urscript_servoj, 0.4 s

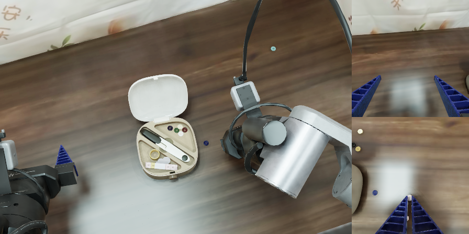R joints -19 -31 32 -109 -14 78 -48, 383 -181 24, 47 1 -88, 3 -100 0, 10. L joints 4 8 0 -120 14 53 95, 439 218 115, 81 -13 -57, -14 -99 2, 103. Camera 153 38 881, 34 -11 -94, -31 -95 0
servoj([-0.3264, -0.5444, 0.5627, -1.9024, -0.2406, 1.3607, -0.8457]) # right
rq_move(231) # right
servoj([0.0647, 0.1483, 0.0059, -2.0897, 0.2469, 0.9237, 1.6615]) # left
rq_move(0) # left

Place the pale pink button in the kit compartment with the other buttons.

servoj([-0.3424, -0.5436, 0.5638, -1.9148, -0.2575, 1.3732, -0.8564]) # right
rq_move(247) # right
